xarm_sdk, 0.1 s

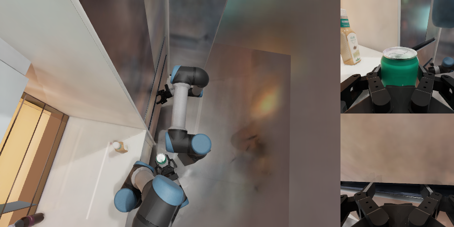R 567 -279 470, 27 91 -31, 86 -37 -35, 85. L 76 -21 850, 97 -15 -16, -15 -99 1, 61. Camera -15 -25 2083, 24 -17 -96, -58 -81 0
right.set_servo_cartesian([567.1, -279.2, 470.4, -131.1, -62.1, 21.3])
right.set_gripper_position(845)
left.set_servo_cartesian([75.7, -21.5, 849.5, 175.7, -80.6, -4.5])
left.set_gripper_position(606)

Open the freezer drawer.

right.set_servo_cartesian([561.6, -283.0, 468.4, -131.1, -62.0, 21.2])
right.set_gripper_position(850)
left.set_servo_cartesian([75.7, -21.5, 849.5, 175.7, -80.7, -4.6])
left.set_gripper_position(207)
